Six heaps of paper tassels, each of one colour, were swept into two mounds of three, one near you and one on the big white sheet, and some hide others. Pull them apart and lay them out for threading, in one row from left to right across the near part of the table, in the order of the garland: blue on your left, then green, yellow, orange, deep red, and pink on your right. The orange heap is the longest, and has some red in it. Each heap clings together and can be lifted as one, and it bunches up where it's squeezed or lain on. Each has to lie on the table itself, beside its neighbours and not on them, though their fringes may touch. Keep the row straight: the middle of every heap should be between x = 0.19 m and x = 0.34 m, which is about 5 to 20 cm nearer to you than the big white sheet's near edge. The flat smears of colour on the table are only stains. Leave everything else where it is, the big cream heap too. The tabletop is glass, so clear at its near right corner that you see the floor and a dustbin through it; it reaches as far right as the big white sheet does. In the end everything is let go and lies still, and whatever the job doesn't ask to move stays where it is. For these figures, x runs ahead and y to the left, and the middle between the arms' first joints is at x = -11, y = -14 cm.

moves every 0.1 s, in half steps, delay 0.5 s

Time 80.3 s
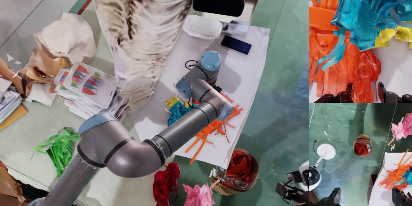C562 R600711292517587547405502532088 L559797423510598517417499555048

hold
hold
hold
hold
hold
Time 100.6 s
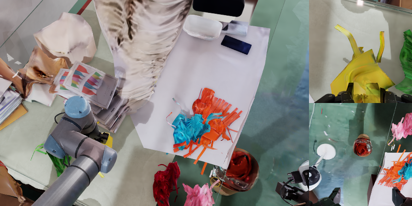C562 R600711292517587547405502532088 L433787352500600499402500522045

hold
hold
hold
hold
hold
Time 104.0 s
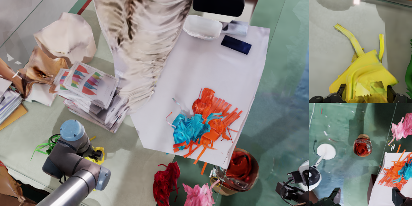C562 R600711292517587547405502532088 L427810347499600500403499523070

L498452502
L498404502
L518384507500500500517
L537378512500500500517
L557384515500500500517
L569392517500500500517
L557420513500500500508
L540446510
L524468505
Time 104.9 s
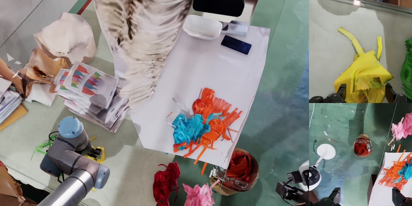C562 R600711292517587547405502532088 L428801348500600500403500523070

L512482503
L506490502
L504494502
L502496502
hold
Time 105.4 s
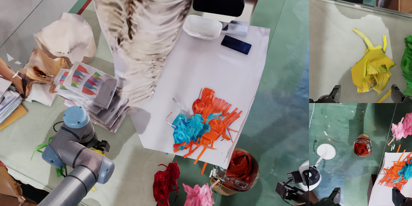C562 R600711292517587547405502532088 L437788350500600500403500523087

hold
hold
hold
hold
L510498508502502500500
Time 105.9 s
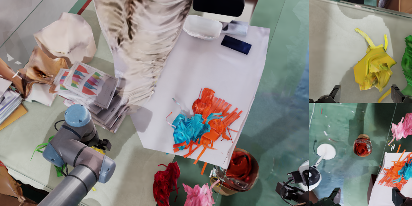C562 R600711292517587547405502532088 L437787350500600500403500523087

L544490536502506500500
L596480577504512498500
L662472620506518496500
L733470654508524494500
L700478628506520494500
L749484637506524494500
L689494598504518496500
L743502606506522494500
L688506578504516496500
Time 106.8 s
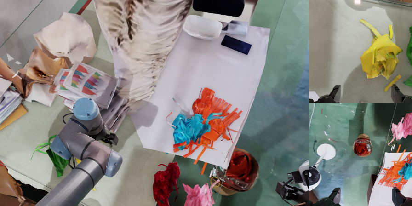C562 R600711292517587547405502532088 L450784360501600502404500528087

L746516582506522494500
L691516560504516494500
L743528558504520494500
L774542550504524492500
L727538535504520494500
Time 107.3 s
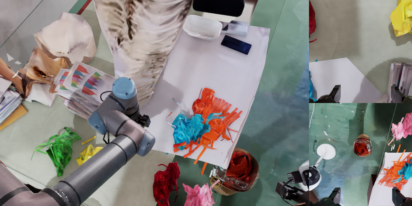C562 R600711292517587547405502532088 L484782378504600505408502539087

L735546526504520494500
L712546513504518494500
L676542505502514496500
L626532500502510496500
L578522500500506498500
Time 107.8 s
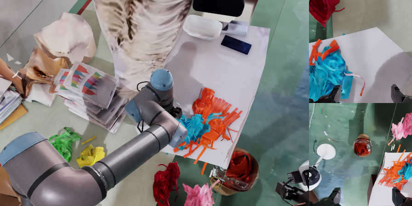C562 R600711292517587547405502532088 L519785388508599507412503548087

L542514498
L520508499
L510506499
L504504498
L502504498
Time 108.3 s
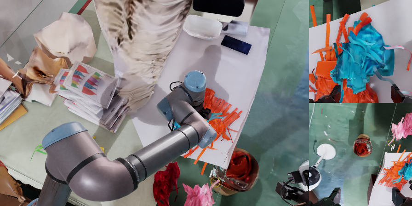C562 R600711292517587547405502532088 L545791390511599508416505555087

hold
hold
hold
hold
hold
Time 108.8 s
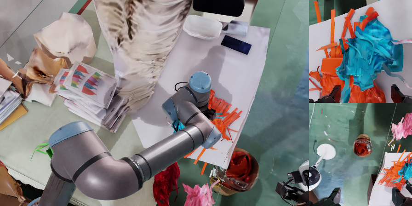C562 R600711292517587547405502532088 L548792389511599508417505555087

L502510500502500502500
L504522500504502502500
L506532502506502504500
L508540502506502504500
L508544504506502504500
L506546504504502504500
L506548504
L504548504
L504548504
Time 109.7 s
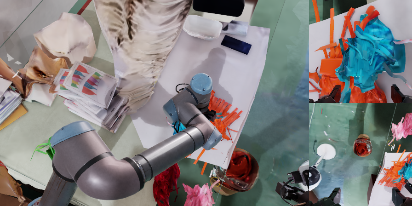C562 R600711292517587547405502532088 L548794389510599509417503556087

L504548504
L500546500
L498544496
L491538486
L485532479
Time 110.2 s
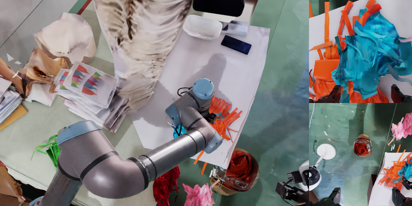C562 R600711292517587547405502532088 L549801390508599511417501556087

L481526471
L478520469
L483506475502500498489
L487498481502500498489
L493494490500500500460
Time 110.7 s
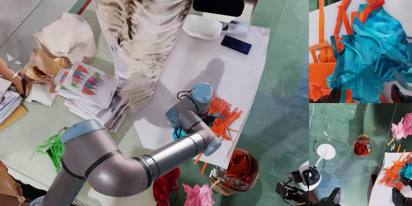C562 R600711292517587547405502532088 L549808389508599511418501557087

L496494496500500500460
L498494498500500500460
L500494500500500500460
L500494500500500500460
L500496500500500500460
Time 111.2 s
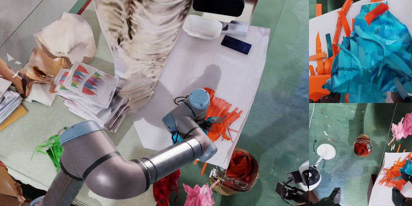C562 R600711292517587547405502532088 L546810385508599511418501557081

L502496500500500500460
L502498500500500498460
hold
hold
hold
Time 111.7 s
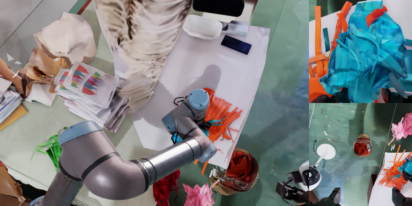C562 R600711292517587547405502532088 L545810385508599510418501557059

hold
L490460499
L482416501
L454386500
L430366498
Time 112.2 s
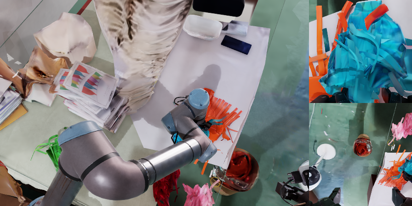C562 R600711292517587547405502532088 L546809385509599511418501557059

L408360497
L394362497
L386364496
L382364496
L380364494
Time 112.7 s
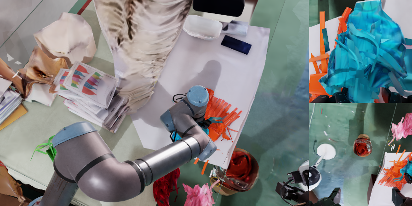C562 R600711292517587547405502532088 L542797385509599511418501557059

L378364494
L378364494
L378364494
L378364494
L378364494
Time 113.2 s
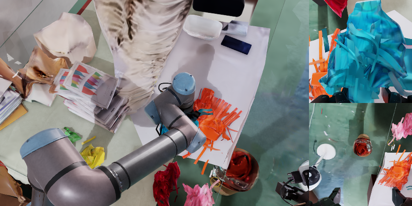C562 R600711292517587547405502532088 L527779385509599511418501557059

L408396495
L436428497
L464460498
L482480499
L492490500
